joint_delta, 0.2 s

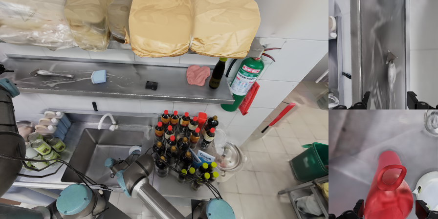R joints 144 12 44 -138 -110 115, 372 274 208, 19 -32 -93, 87 50 0, 80. L joints 136 -91 98 -142 -126 120, 437 727 1186, 82 1 -58, 57 1 82, 59. Camera -95 -60 1669, 65 3 -76, 9 -100 3

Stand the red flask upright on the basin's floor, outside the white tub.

R500504494503500500460 L500500500500500500501
